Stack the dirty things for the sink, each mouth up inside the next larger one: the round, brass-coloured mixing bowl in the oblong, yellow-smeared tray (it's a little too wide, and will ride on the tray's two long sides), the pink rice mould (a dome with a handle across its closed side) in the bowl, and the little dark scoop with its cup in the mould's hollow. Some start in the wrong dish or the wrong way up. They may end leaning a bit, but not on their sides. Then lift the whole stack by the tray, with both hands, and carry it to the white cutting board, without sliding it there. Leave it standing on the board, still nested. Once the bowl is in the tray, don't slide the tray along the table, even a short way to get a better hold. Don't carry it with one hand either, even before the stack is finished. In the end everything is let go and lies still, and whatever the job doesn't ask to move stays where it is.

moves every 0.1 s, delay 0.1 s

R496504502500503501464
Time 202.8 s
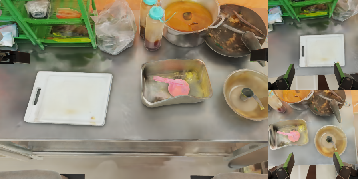C564 R584630334500586551600501498087e566590183 L405631338500587550600503494087e417590187

R493507504499506501464
R484515508498514502466
R478521513498519503482
R470530518497527505500
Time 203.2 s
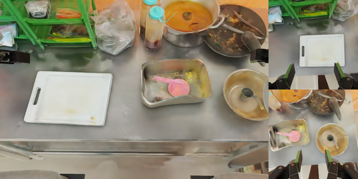C564 R578634335504587549599504485052e562588186 L405631338500587550600503494087e417590187

R467536521496532506500
R464540524495536506500
R463542526495538506500
R462542527495538507500
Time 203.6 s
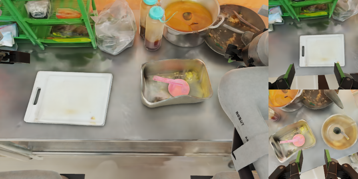C564 R568645339514590542589507455052e555582193 L405631338500587550600503494087e417590187

R460540529495538508500
R459538530495538508500
R457538532495539509500
R455538532494539510500
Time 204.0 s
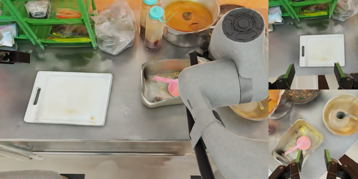C564 R556658345524592530564508424052e546574209 L405631338500587550600503494087e417590187

R454539532494538510500
R453539531493538511500
R452539530493539511500
R453540529493539510500
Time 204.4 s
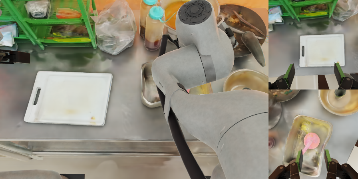C564 R543672352525595516529508405052e543568231 L405631338500587550600503494087e417590187

R454541529493538509500
R460544527493534509500
R470531522495524509500
R471530520495521511500
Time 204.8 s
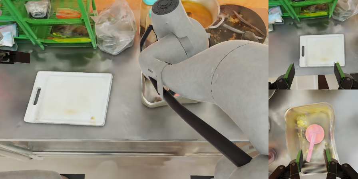C564 R532686359525597503492505400052e555566259 L405631338500587550600503494087e417590187

R479521516496516509500
R482534512496514508500
R485547508496513506500
R492547505497509503500
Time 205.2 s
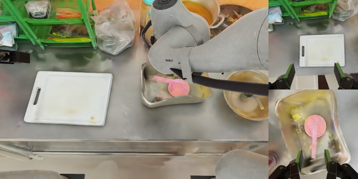C564 R528695362518598497479501402052e571568276 L405631338500587550600503494087e417590187

R495542503499505501500
R496524505e501511519
R498509507e495504507
R499499508503501498500
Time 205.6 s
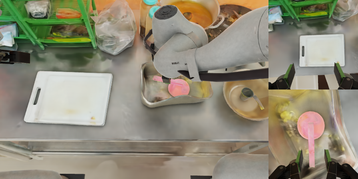C564 R527707360515599492475496403052e577574286 L405631338500587550600503494087e417590187

R499494508504501498500
R500494507503501498500
R501495506503501498500
R502495505503500498500
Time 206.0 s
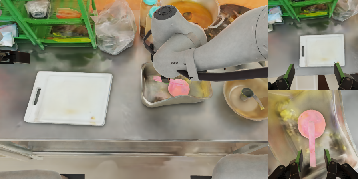C564 R526706362515599493474498403052e576574287 L405631338500587550600503494087e417590187

R503496503502500498500
R503497502
R503498501
R502499500
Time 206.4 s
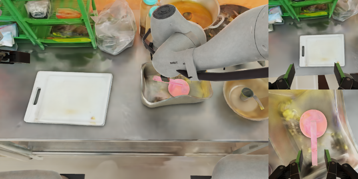C564 R527705363516599495474499403052e576574287 L405631338500587550600503494087e417590187

hold
R501500498
R501501498
R501501498
R501501498
R501501498
R501501498
R501501498
hold
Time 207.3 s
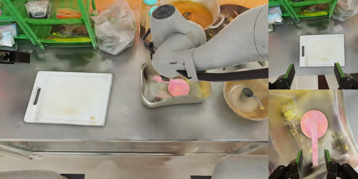C564 R527705363517599495474500403052e575574286 L405631338500587550600503494087e417590187

hold
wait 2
R502508499
R503517498
R503527497
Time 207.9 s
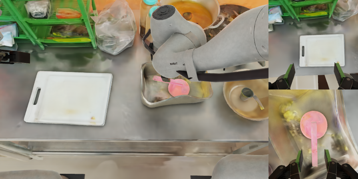C564 R529707362518598495474500403052e575574287 L405631338500587550600503494087e417590187

R500535497e497511517
R496534497e495511518
R493530498
R492524499
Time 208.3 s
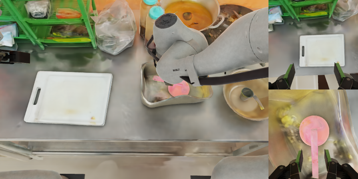C564 R531714361519598496474501403052e574575288 L405631338500587550600503494087e417590187

R492521500
R492518501e498509513
R492515501e498508511
R491512500
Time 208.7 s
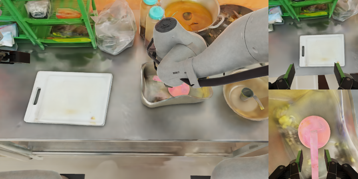C564 R532717361519598496474501403052e573576290 L405631338500587550600503494087e417590187

R490510499
R490508499
R491508499
R492508499498501502460
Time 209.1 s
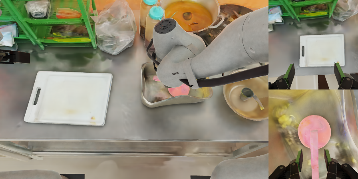C564 R531717361518598497475501403052e573576291 L405631338500587550600503494087e417590187

R494507500499501502460
R495505501499501502460
R497502502499501501465
R498499502500500500481
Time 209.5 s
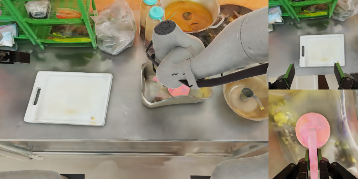C564 R529719361516599496474500403017e573577292 L405631338500587550600503494087e417590187

R499499501500500500483
R500499499500500500483
R501499499500500500483
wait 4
R502489499
R503479498
